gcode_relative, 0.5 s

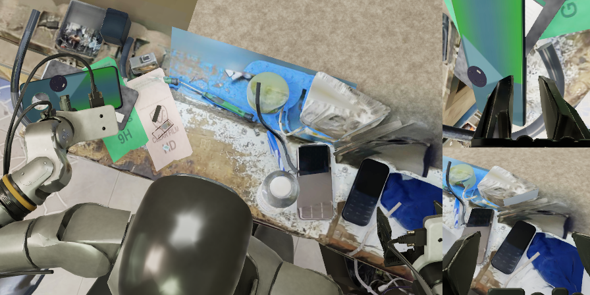R 165 -270 168, 74 34 -57, 41 -91 -2, 82. L 167 292 44, 37 15 -92, -81 -43 -40, 20. Camera 27 -23 983, 18 5 -98, 30 -96 0

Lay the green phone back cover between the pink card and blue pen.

T2 G91 G1 X-0.5 Y2.2 Z-3.4 A1.2 B-0.4 C0.7 S21.3
